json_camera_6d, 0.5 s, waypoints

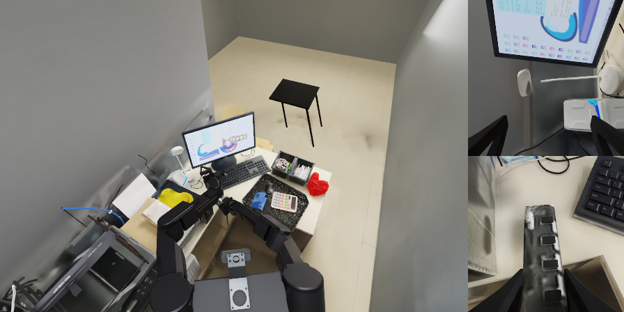R -82 308 1415, -57 3 82, 65 -59 47, 37. L -177 98 1309, -51 -50 70, 20 72 66, 81. Camera 1316, -3 -66 -75
{"right": {"position": [-0.082, 0.308, 1.415], "rotation": [-0.499, -0.804, -0.323, 0.651, -0.594, 0.472], "gripper": 0.037}, "left": {"position": [-0.177, 0.098, 1.309], "rotation": [0.835, -0.479, 0.271, 0.200, 0.723, 0.661], "gripper": 0.081}}

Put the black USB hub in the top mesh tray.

{"right": {"position": [-0.092, 0.310, 1.409], "rotation": [-0.485, -0.804, -0.343, 0.644, -0.594, 0.482], "gripper": 0.000}, "left": {"position": [-0.177, 0.098, 1.309], "rotation": [0.835, -0.479, 0.271, 0.200, 0.723, 0.661], "gripper": 0.083}}
